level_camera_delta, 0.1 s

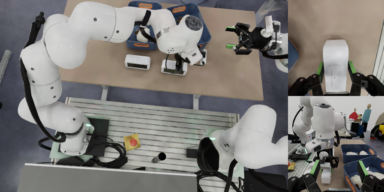R 374 728 527, -99 0 12, 12 0 99, 82. L 192 935 486, 1 100 0, -12 0 -99, 54. Camera 987, 1 95 32, 100 -1 0

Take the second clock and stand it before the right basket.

R500500500500500500499 L499499501500499501517
